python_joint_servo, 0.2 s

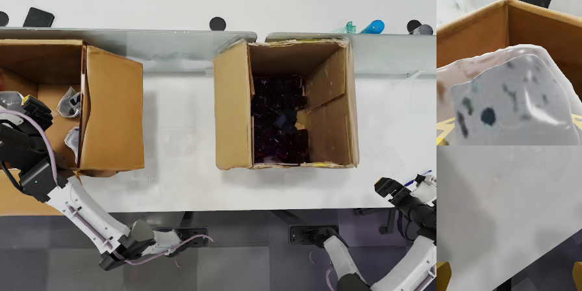R joints -45 70 74 -70 -4 -9, 197 -449 218, 33 -23 -91, -57 -82 0, 93. L joints 42 116 126 -36 -1 -2, 431 662 353, 66 62 -42, 69 -72 2, 70. Camera 294 172 984, 8 -5 -100, -1 -100 5
right.servo_j([-0.780, 1.223, 1.288, -1.230, -0.064, -0.152])
right.gripper.move(0.093)
left.servo_j([0.730, 2.024, 2.201, -0.622, -0.019, -0.035])
left.gripper.move(0.070)

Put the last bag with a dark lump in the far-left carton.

right.gripper.move(0.094)
left.servo_j([0.734, 2.049, 2.190, -0.606, 0.007, -0.005])
left.gripper.move(0.031)
